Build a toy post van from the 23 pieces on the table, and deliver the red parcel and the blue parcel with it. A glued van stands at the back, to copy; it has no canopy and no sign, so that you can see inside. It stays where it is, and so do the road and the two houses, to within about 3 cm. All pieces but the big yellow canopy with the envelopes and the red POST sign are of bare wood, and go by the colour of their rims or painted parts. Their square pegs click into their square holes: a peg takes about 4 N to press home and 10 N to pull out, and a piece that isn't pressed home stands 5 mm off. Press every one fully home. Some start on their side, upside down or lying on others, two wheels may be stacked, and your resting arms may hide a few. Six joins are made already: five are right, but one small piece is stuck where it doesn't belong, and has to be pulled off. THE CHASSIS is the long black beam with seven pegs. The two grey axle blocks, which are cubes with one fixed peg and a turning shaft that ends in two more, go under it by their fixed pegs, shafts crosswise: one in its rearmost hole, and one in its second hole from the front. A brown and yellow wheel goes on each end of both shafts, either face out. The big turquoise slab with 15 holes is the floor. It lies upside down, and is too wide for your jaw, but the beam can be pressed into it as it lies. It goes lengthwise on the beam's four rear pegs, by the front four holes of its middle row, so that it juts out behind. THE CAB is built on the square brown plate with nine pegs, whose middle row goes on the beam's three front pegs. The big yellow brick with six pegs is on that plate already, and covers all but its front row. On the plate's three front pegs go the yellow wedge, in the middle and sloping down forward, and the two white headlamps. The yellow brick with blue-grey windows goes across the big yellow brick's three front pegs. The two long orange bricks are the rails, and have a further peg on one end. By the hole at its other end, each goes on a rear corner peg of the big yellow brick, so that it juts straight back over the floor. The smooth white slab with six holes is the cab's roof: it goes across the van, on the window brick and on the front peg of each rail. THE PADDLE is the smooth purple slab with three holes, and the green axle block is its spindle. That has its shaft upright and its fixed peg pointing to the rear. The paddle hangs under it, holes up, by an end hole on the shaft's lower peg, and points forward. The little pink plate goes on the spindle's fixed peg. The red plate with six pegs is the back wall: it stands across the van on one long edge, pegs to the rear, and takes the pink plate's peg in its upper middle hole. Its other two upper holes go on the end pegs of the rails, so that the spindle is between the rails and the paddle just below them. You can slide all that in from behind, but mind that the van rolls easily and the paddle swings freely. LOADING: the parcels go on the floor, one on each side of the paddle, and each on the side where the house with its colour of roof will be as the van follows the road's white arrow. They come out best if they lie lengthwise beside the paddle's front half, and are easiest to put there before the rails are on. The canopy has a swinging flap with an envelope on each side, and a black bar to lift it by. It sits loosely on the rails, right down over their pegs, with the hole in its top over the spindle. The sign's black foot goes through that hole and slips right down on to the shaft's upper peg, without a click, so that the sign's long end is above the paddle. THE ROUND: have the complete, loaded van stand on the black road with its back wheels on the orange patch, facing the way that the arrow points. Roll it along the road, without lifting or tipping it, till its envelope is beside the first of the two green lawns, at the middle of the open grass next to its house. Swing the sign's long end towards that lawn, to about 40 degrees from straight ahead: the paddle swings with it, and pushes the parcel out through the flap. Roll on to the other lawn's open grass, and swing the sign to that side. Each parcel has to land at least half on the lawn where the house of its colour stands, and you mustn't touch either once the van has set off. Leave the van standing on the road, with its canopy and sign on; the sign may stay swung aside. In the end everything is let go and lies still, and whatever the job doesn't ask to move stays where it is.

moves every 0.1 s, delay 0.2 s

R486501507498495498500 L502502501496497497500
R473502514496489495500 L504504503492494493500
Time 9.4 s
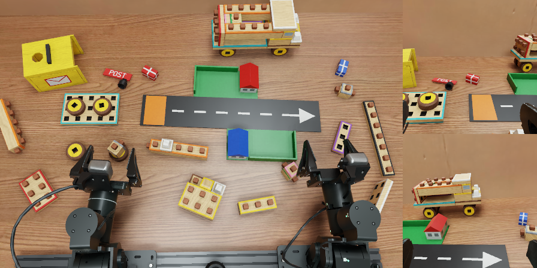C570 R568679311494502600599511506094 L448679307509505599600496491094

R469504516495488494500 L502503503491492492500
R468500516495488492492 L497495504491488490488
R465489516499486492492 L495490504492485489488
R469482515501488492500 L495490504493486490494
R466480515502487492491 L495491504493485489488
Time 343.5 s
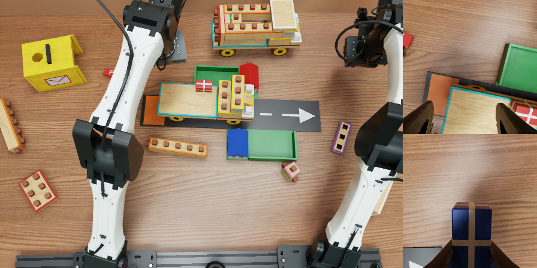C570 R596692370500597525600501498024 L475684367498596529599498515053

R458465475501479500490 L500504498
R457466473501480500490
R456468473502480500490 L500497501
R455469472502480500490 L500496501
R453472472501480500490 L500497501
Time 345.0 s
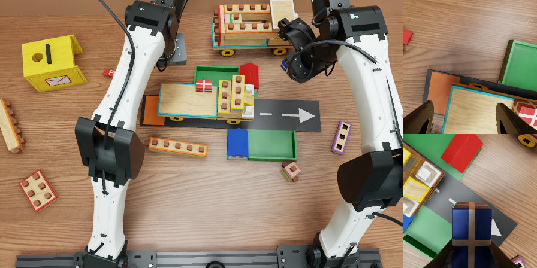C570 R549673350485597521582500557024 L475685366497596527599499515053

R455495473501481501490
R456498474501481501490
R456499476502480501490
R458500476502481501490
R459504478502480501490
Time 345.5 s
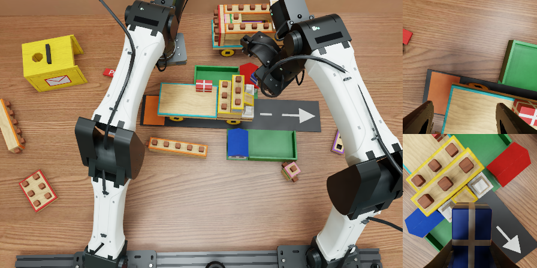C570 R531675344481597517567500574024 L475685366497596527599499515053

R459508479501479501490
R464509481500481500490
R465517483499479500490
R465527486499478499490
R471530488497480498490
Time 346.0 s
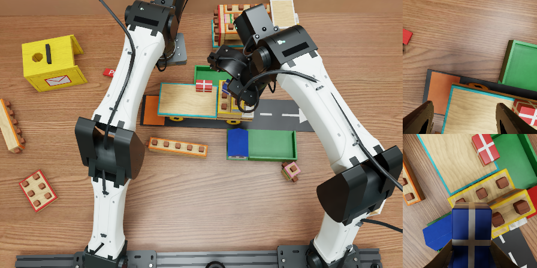C570 R514678340475596516548498588024 L475685366497596527599499515053

R474536488496479498490
R477536492497479498490
R479534492498480499490
R484532491497482498490
R489527491497484499490
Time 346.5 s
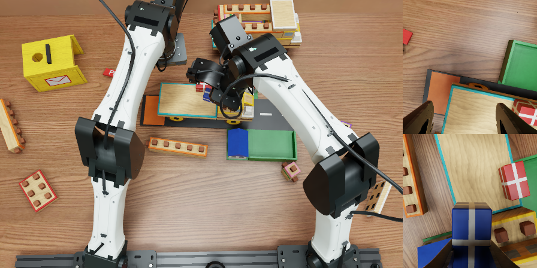C570 R506688341474596511530497595024 L475685366497596527599499515053

R492524492498486499490
R493521492498488499490
R494519491497489499490
R495518491497490499490
R495517491497491499490
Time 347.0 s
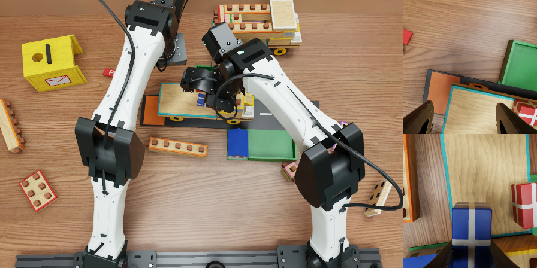C570 R504695342473596508518497598024 L475685366497596527599499515053

R495516492497492499490
R495516492497492499490
R495514492498493500490
R496509492498494500490
R497507490498495500490
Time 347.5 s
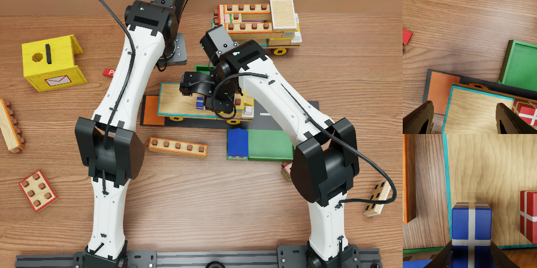C570 R503699343473596506512497599024 L475685366497596527599499515053

R498507489497496499490
R498507489497496499490
R498506489497496499490
R498506490497497499490
R498504492498497500490
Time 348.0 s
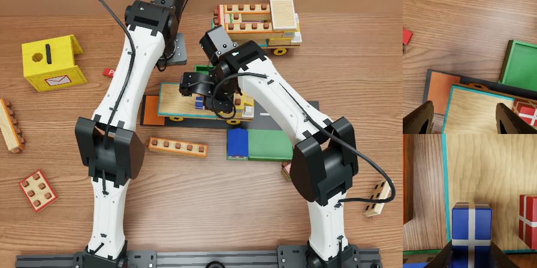C570 R502700342473596505510498599024 L475685366497596527599499515053

R498503494
R499501497
hold
hold
hold
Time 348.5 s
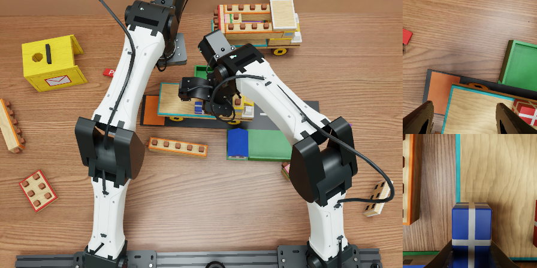C570 R502701340473596502507500600024 L475685366497596527599499515053

hold
R500501501498500499490
R500503502495500498490
R498503506497500499490
R496502510
R497498509503500502490
R498497508503500502490
R498497508503500502490
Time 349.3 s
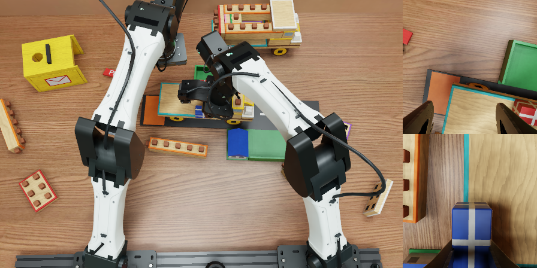C570 R502704339476597496507506600024 L475685366497596527599499515053

R499497507
R499497507
R499497507
R500497506
R500497505
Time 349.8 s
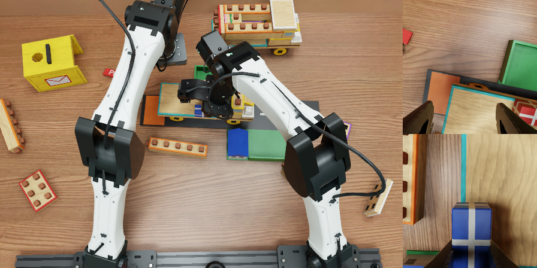C570 R502704340475597497506505600024 L475685366497596527599499515053

R500498504
R500498503
R500498502
R500498502
R500498502
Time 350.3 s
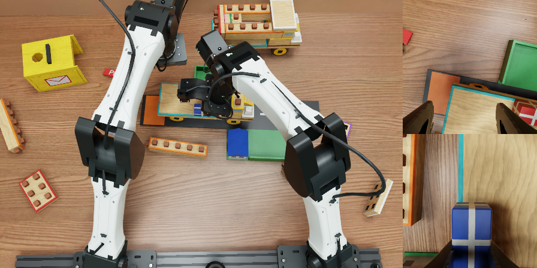C570 R501704340474597498506504600024 L475685366497596527599499515053

R500498501
hold
hold
R500500500499501499528 L485500502500496500500
R500500500499501499528 L470500504500493500500
R501501500499500499517 L469500504500493500500
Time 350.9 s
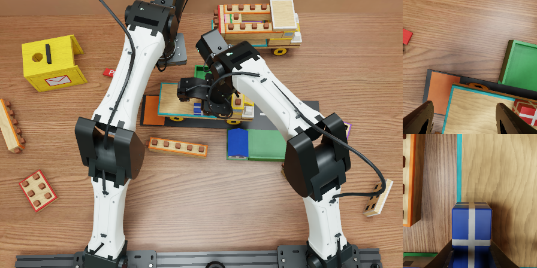C570 R501703341474597499506503600033 L475685366497596527599499515053

R502502498 L462500504500491500500
R502500499 L461500503500491500500
R501498501 L468500502500493500500
R502494502 L465500502500492500500
R503491501 L463500502500491500500
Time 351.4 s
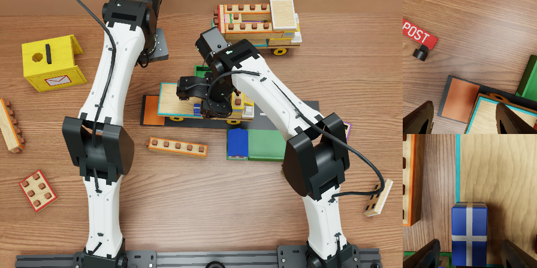C570 R501702341474597498506504600051 L460685369494596526596499527053

R503492501 L468500502500493500500
R505487502 L480500501500495500500
R507481501 L493500501
R508474501
R509470500
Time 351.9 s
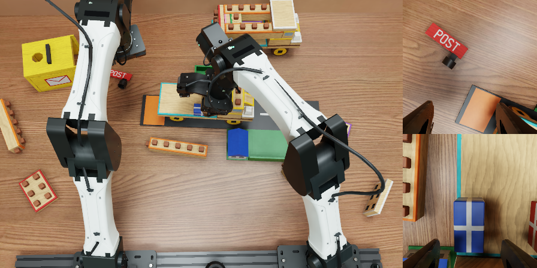C570 R502697341475597498506504600051 L449685370491596526593499536053

R509466493502500502500
R509463487503501503500 L501502499
R509460481503502504500
R505467470505503506500 L500502499
R502483460504505508500 L501502499
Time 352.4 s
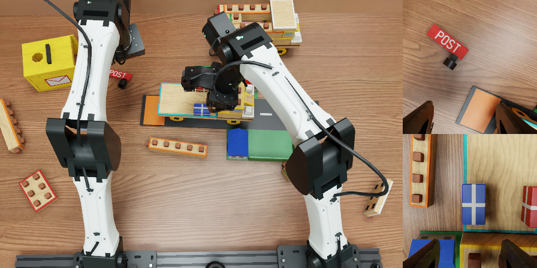C570 R505688339474597497507504600051 L449685370491596526593499536053

R499497457502506507500 L501502499
R493512458500505505505
R488522463499505505505
R489528466499505504500
R490531471498505503506
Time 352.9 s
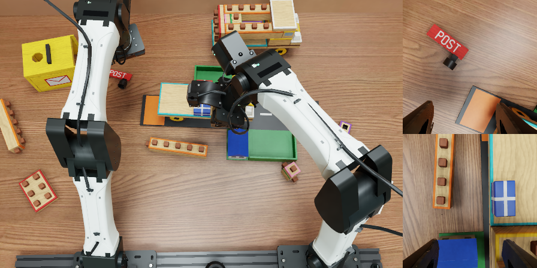C570 R504689327466594505511499599055 L449685370491596526593499536053

R490531476499505503506
R490529480499504503500
R494519483499503501500
R495514487
R494513491
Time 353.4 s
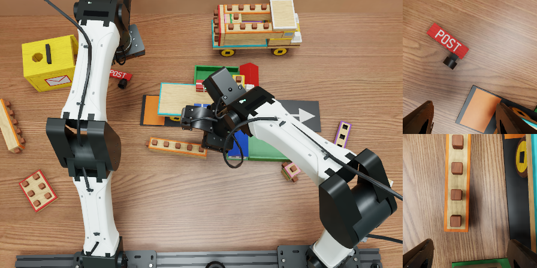C570 R500704320463593505515500599061 L449685370491596525593499536053

R495517491
R497518490
R498519490498501498500
R499520490497501498500
R500519491497501498500
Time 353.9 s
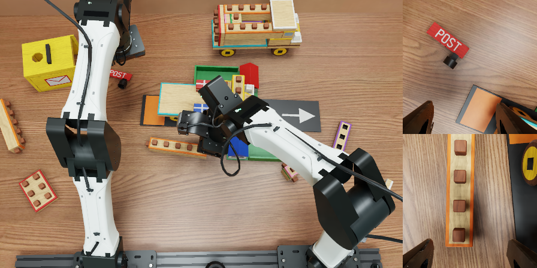C570 R497707320461592508515498599061 L449685370491596525593499536053

R500518491497501498500
R499517490498501498500
R499517490498501498500
R500514490497501497500
R502512491497501497500
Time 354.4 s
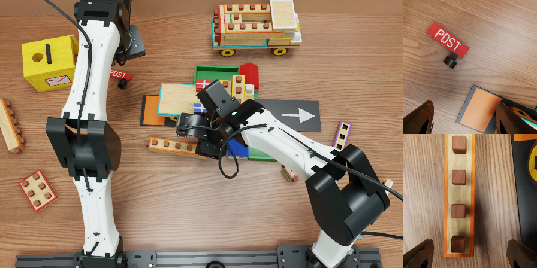C570 R496711320460591508516498599061 L449685370491596525593499536053

R502509492498501498500
R502507492
R502507491
R502507491
R501505494
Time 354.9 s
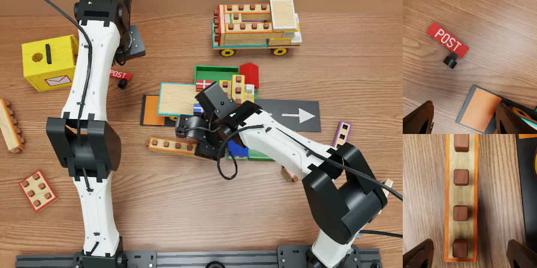C570 R496713320461592507516500599061 L449685370491596525593499536053

R501502497
hold
hold
hold
R499498501
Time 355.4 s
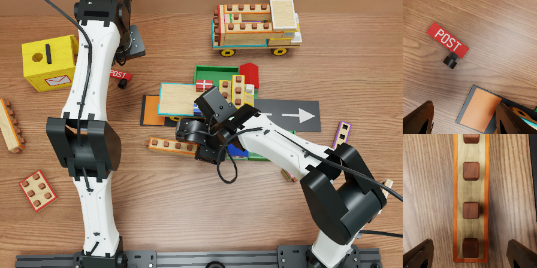C570 R497715318463593505517501599061 L449685370491596525593499536053

R499498501
R497505500
R494510499502500500500
R496511498
R498514497
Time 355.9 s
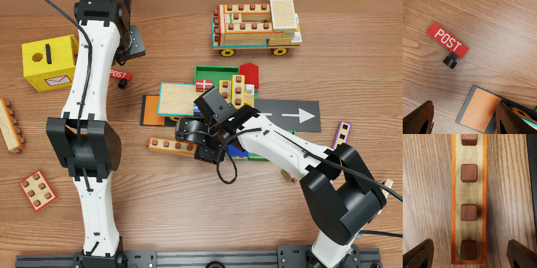C570 R495715318461592508516499599061 L449685370491596525593499536053

R499515499
R499517499498500498500
R499517498497500498500
R499514499
R498512500
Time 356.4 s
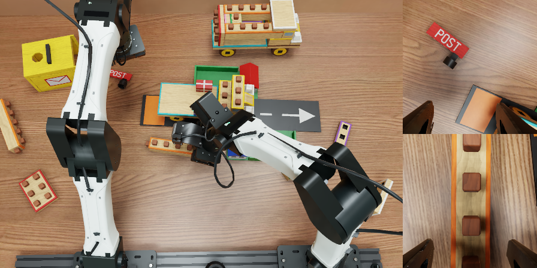C570 R494718318462592508516498599061 L449685370491596525593499536053

R497512500
R496511501
R497509501
R498507501
R498504502
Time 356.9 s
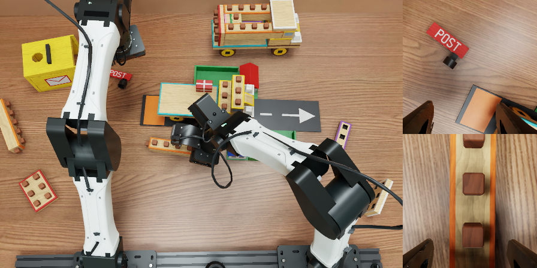C570 R493721318462592507516499599061 L449685370491596525593499536053

R498504502
R499504501
R499504501
R498502502
R498500502
R498498502
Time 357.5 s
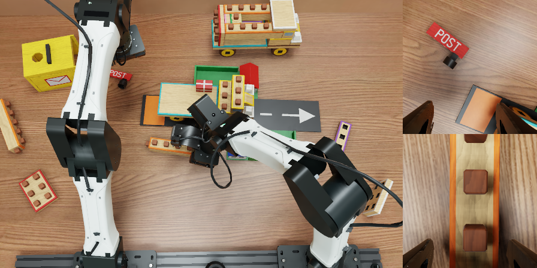C570 R493723318463593506516500599061 L449685370491596525593499536053

R497497503
R497497503
R498497502
hold
hold
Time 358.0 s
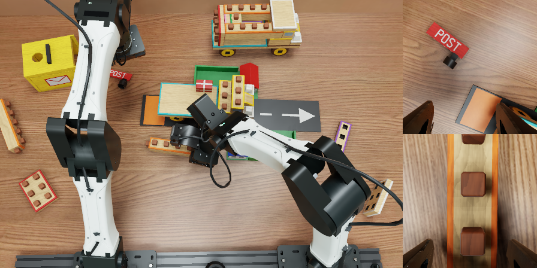C570 R493722318463593507516500599061 L449685370491596525593499536053

hold
R500500500500500500460
R500500500500500500460
R500500500500500500477
R500500500500500500487
R500500500500500500487
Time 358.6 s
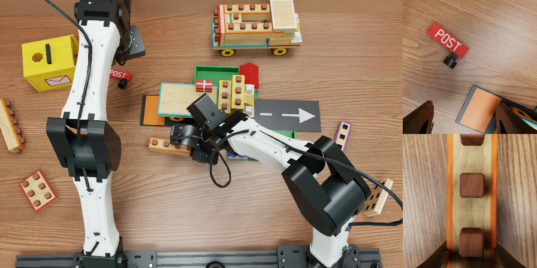C570 R493722318463593507517500599031 L449685370491596525593499536053

R500500500500500500487
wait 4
R499493501
R498486502
R498475504
R498467506
R499451511
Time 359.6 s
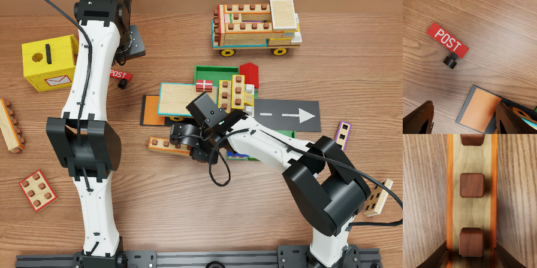C570 R493720318464593505517501599031 L449685370491596525593499536053

R500437516504500503490
R502425525505500504490
R504419531507500505490
R508422538507499506490
R511429540506498505490
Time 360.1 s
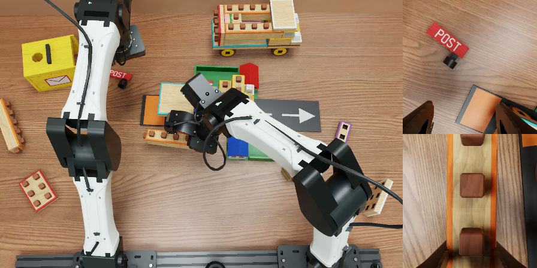C570 R493702322468595502518504598031 L449685370491596525593499536053

R515444545504496504490
R517461550502494503490
R519483548501492502490
R517495545502491502490
R516500537501491502490
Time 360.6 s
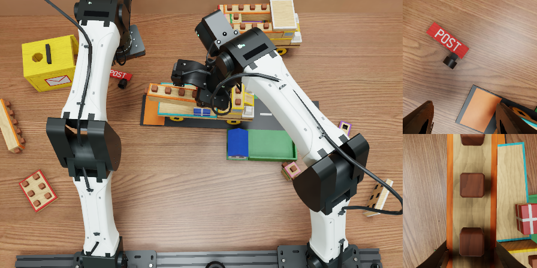C570 R499678341465594506517501598031 L449685370491596525593499536053

R510500525501493502490
R508506518502494503490
R507509512501495503490
R508511510500495503490
R510515508498496501490
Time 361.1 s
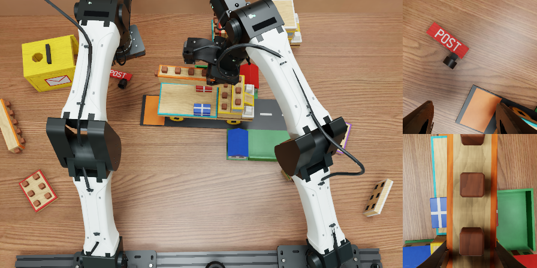C570 R503680352464593505511499599031 L449685370491596525593499536053

R509517507498497501490
R508517506498497501490
R507514504497497501490
R508510503498498501490
R507510504498498501490
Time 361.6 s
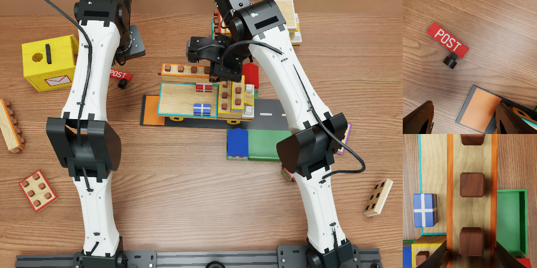C570 R505684355464593505509498600031 L449685370491596525593499536053

R507509504498498501490
R507508502498498501490
R506506502
R505502501
R504502500
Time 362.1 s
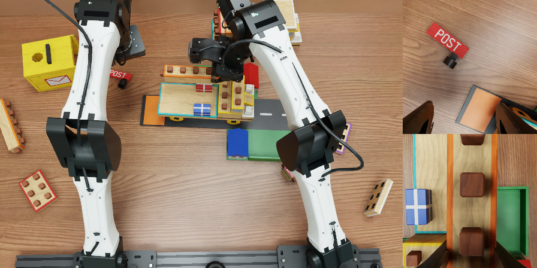C570 R506687357465593504508499600031 L449685370491596525593499536053

R504502501
R504502500
R504502500
R502502499
R501503498
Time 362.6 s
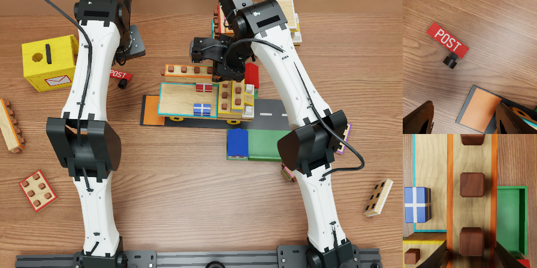C570 R507686357464593504507499600031 L449685370491596525593499536053

R500503498
R500502499
hold
hold
R500501501
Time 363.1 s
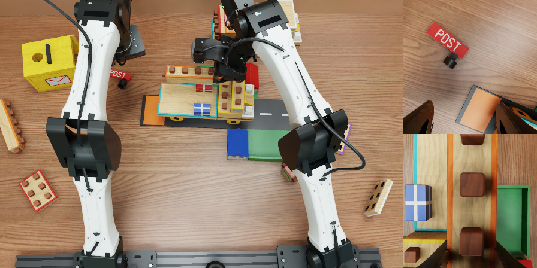C570 R507687357463593502507500600031 L449685370491596525593499536053

R500502501
R500504500
R501505500
R502502500
R503497500
R504493501502501501490
R505492500
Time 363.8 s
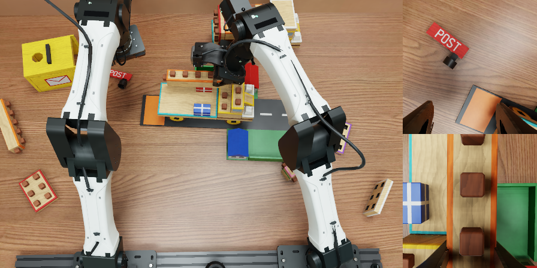C570 R507692357464593500507503600031 L449685370491596525593499536053

R505492500
R505492500
R505492500
R505492500
R505492500
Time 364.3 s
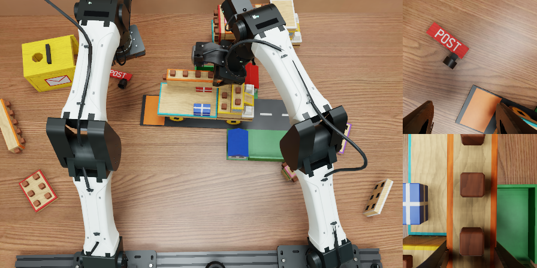C570 R507692357462593500507503600031 L449685370491596525593499536053

R504493500
R503493501
R502493501
R500493501
R500493501
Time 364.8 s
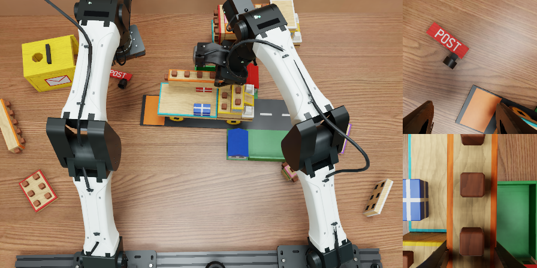C570 R508692357464593500507503600031 L449685370491596525593499536053

R499494500
R499495500
R499497500
hold
hold
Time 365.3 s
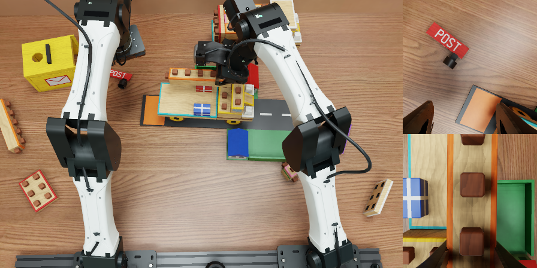C570 R508690357464593502507501600031 L449685370491596525593499536053

hold
hold
R500500499
R500501499
R501502499
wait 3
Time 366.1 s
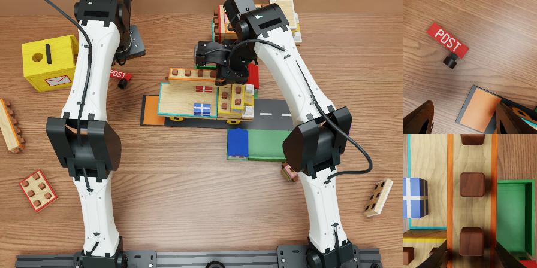C570 R508691357464593502507501600031 L449685370491596525593499536053

hold
hold
hold
hold
hold
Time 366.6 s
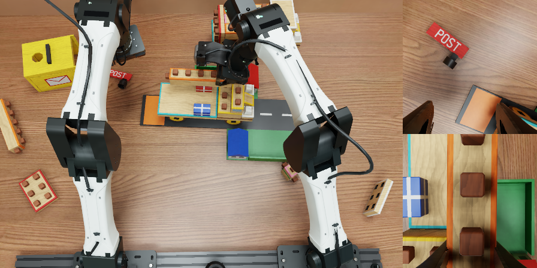C570 R509691357464593502507501600031 L449685370491596525593499536053

R500501499
hold
R500502499
hold
R500502499
R500502499
R500502499
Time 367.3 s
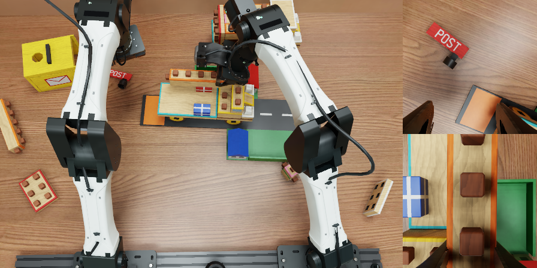C570 R509691356463593502507501600031 L449685370491596525593499536053

R500502500
R501503500
R501505500
R502506499499500499490
R503508498
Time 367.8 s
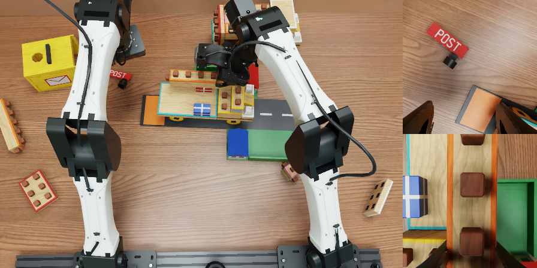C570 R509692356463593502507501600031 L449685370491596525593499536053

R502507499
R502505498
R502503498
R501503498
R501503498
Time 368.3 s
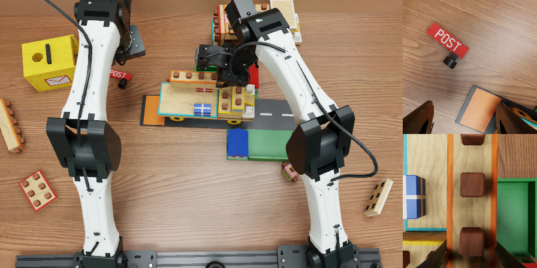C570 R509693356463593502507501600031 L449685370491596525593499536053

R501503498
R501503499
R500503499
R500503499
R500503499
R500502499
R500502499
R501502500
R501502500
R501502500
R500502500
R500502500
R503514498498500497490
R506525497496501496490
R509535494493501494490
R511543492491501491490
R510539492491501492490
R509538493491501492490
R507528495494501494490
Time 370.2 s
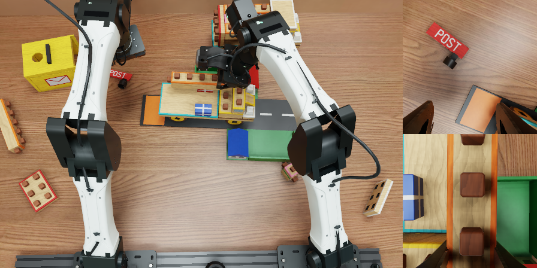C570 R509695356463593502507500600031 L449685370491596525593499536053

R504517498497500497490
R502507499499500499490
R500497501501500501490
hold
hold
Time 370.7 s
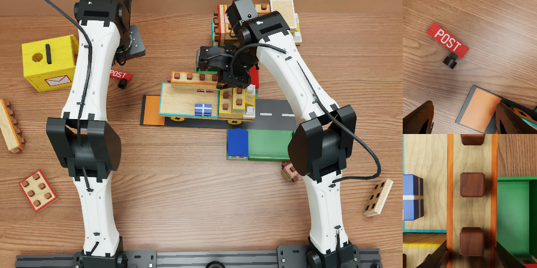C570 R509695356463593503507500600031 L449685370491596525593499536053

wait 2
R500499499501500500527 L486503495
R500499499501500500528 L473506489501499500500
R500499501501500500518 L463506482
R499496503 L467498486
R499494504 L467495486502499501505
R499493505 L467498486502500501505
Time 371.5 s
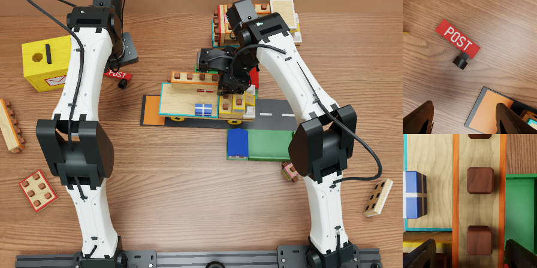C570 R510696355463593501507502600058 L440689366490596525593500538053

R499491505 L463501481501500501500
R499492505 L470499486
R500492503 L469498486501500501505
R502492502 L467499485502500500505
R502489503 L463500482
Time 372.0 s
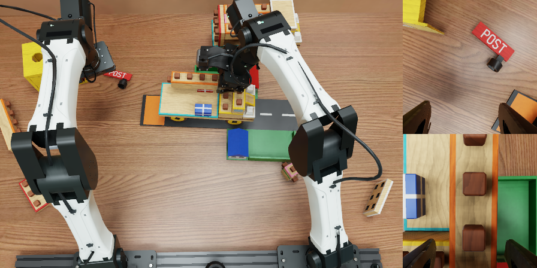C570 R510694356463593503507500600058 L428690361488596527592500540060

R502492504 L470498486
R504490504 L471498486501501501505
R507489503 L468499485502501501505
R509485504 L464500482
R506492505 L471499486
